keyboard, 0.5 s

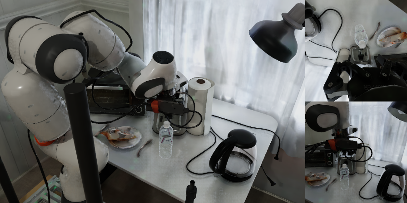R 63 676 964, 8 92 37, -98 0 21, 87. Camera 923, 0 54 84, 100 0 0

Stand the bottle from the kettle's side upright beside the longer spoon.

> r1
